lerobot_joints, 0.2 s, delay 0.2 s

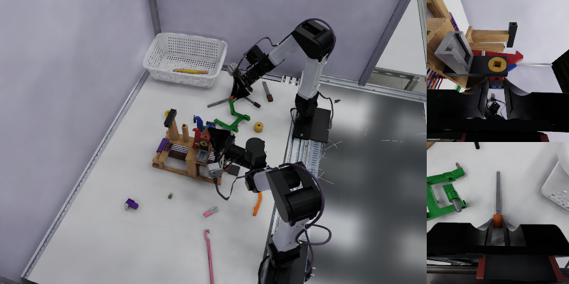R joints -29 93 34 0 -50 -51, 320 -348 19, 66 52 -54, 62 -79 0, 20. L joints -55 94 32 62 -44 -89, 320 9 200, 98 -19 0, 0 0 100, 30. Camera 126 621 1074, 16 -55 -82, -96 -28 -1
{"right_j1.pos": -28.7, "right_j2.pos": 93.3, "right_j3.pos": 34.1, "right_j4.pos": 0.2, "right_j5.pos": -50.3, "right_j6.pos": -51.5, "right_grip.pos": 24, "left_j1.pos": -54.9, "left_j2.pos": 94.5, "left_j3.pos": 32.5, "left_j4.pos": 62.5, "left_j5.pos": -43.9, "left_j6.pos": -88.7, "left_grip.pos": 36}

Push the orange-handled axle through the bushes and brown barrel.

{"right_j1.pos": -29.6, "right_j2.pos": 90.5, "right_j3.pos": 35.5, "right_j4.pos": -4.7, "right_j5.pos": -50.8, "right_j6.pos": -52.7, "right_grip.pos": 0, "left_j1.pos": -55.0, "left_j2.pos": 94.4, "left_j3.pos": 32.3, "left_j4.pos": 62.9, "left_j5.pos": -44.3, "left_j6.pos": -88.8, "left_grip.pos": 0}
